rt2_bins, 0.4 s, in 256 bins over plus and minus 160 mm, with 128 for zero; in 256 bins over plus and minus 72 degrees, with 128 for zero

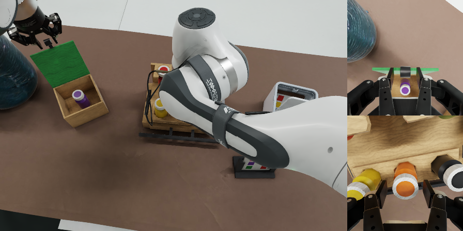R 517 23 142, 0 1 -100, -15 -99 -1, 58. L 626 468 244, 21 16 -97, 59 -81 0, 45. Camera 181 24 777, 42 4 -91, 13 -99 1

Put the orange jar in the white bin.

0 128 129 127 128 128 128 205 128 128 128 128 128 128 127
